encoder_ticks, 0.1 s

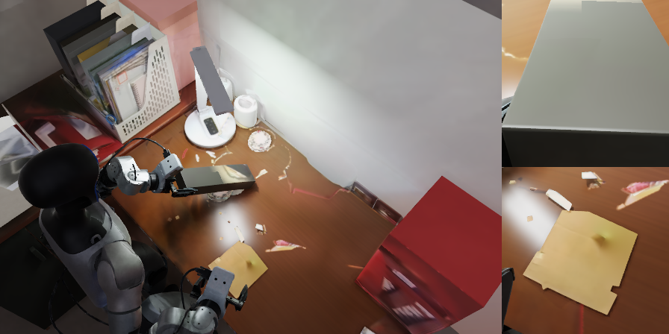R joints 28 -38 -70 -47 34 69 69, 160 -277 185, 74 34 -58, 38 -92 -6, 82. L joints -31 21 -19 -39 -94 70 80, 288 27 127, 78 -28 -56, -33 -94 1, 69. Camera -19 -541 1154, 38 39 -84, 71 -70 0
2366,1618,1248,1516,2439,2829,2833,82,1691,2292,1831,1607,979,2840,2960,69

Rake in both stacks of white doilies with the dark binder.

2366,1618,1248,1516,2439,2829,2833,82,1684,2293,1828,1617,958,2842,2979,66
